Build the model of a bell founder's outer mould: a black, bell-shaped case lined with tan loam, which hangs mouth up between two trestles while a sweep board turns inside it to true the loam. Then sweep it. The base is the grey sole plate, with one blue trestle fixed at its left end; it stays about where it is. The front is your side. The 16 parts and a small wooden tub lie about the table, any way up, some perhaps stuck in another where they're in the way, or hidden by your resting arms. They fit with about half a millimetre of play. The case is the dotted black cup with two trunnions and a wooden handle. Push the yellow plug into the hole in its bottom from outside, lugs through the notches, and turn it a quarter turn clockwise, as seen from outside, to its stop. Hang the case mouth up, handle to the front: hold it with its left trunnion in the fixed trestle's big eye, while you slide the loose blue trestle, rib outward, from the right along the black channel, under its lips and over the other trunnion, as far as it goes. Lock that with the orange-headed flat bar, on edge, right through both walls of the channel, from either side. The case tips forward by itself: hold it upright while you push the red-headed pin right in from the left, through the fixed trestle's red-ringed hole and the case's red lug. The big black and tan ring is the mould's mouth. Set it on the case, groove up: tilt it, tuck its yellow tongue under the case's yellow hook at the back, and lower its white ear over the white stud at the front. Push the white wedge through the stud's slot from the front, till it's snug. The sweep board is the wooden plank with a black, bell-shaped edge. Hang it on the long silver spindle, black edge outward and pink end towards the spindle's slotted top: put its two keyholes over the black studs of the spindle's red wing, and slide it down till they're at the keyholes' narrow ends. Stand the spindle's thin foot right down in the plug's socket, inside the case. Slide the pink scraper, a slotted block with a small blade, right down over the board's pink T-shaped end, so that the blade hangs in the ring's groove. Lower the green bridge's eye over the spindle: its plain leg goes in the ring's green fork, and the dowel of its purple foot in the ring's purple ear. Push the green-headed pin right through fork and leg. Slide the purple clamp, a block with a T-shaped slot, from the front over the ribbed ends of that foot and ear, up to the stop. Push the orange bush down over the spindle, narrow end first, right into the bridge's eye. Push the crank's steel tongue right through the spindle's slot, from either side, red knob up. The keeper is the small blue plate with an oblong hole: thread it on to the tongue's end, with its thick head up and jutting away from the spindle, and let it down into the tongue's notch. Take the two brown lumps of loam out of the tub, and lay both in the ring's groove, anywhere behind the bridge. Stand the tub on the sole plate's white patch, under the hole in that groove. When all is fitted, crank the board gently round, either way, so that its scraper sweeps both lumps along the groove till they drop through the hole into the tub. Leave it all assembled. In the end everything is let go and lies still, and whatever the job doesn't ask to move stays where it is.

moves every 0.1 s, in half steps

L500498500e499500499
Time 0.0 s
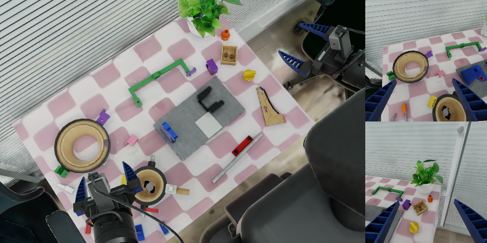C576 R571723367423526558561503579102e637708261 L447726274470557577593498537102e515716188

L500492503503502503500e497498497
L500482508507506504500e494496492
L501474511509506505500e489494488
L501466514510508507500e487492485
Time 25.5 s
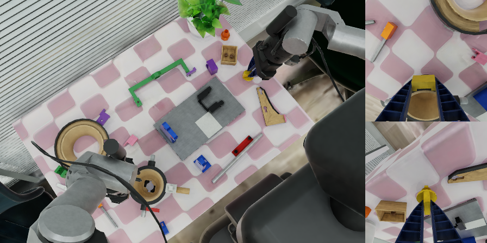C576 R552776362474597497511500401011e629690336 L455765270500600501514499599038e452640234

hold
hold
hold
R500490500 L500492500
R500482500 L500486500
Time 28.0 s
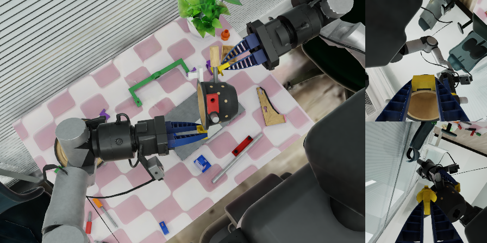C576 R521694333413504451546538420011e630701324 L509697297598500518489579560038e451667229

L483530560479468451490
L461556561481470453490
L463554547484476464490
R502496491 L472540540488480478490
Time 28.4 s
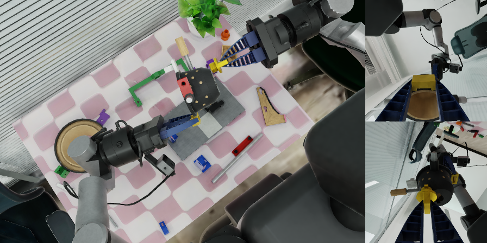C576 R521694334412504453545538419011e630701325 L504706306590477536503587548038e459688230

R503496484499494501490 L482520526494488489490
L495502506
hold
hold
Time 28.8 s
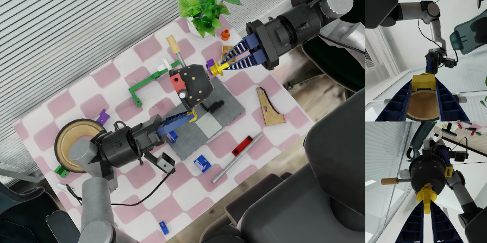C576 R521693333413504451546538420011e630701324 L503708308588474539505588547038e461691231

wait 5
R498496490499498510490
R495490482498494517490
R491496486496496510490
R488502495
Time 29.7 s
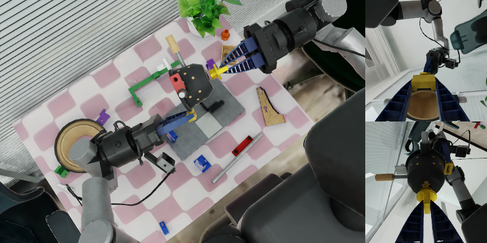C576 R520692330414496448546540421011e627703323 L503707308588474539505588547038e461691231

R493504499
R496502502
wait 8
R499502499
R497502497
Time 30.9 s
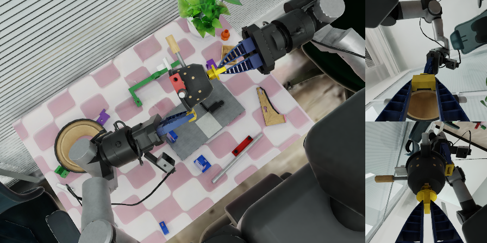C576 R519693330414496449546540421011e626704323 L503707308588474539505588547038e461691231

R494502497
R493502496
R494502497
hold
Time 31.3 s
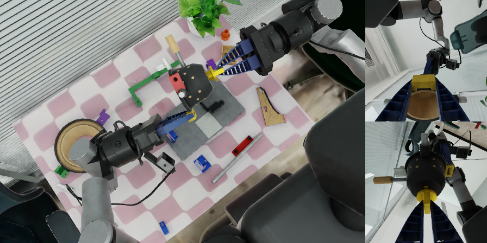C576 R518693330414496449546540421011e626704323 L502707309588474539505588547038e461691231

hold
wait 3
R496502499
R493502499
R491502498
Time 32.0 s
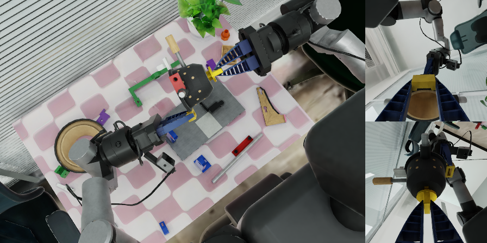C576 R517693329414496449546540421011e625704323 L502707309588474539505588547038e461691231

R491504498
R491502498
R493502496
R494502497
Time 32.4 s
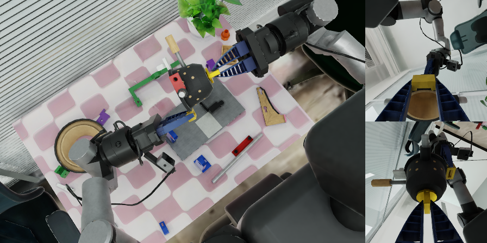C576 R515694329414496449546540421011e624704323 L502707309588474539505588547038e461691231

R496502499
hold
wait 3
R500500500490504496490
R500500500480508493490
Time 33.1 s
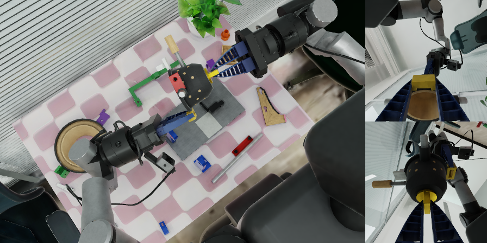C576 R515694329413496450545535418011e625705321 L502707309588474539505588547038e461691231

R500500500461514484490
R500500500448516477490
R503500497438520473490
R503500497429522471490
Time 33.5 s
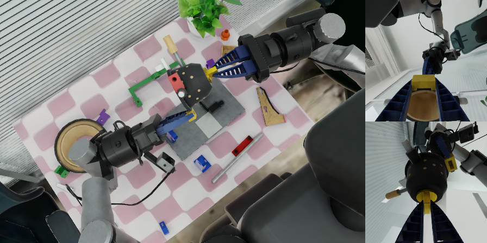C576 R514694330406494465535490407011e634705316 L502707309588474539505588547038e461691231

R504502496428524470490
R505500494429524468490
R504500493432522471490
R504500493436518472490
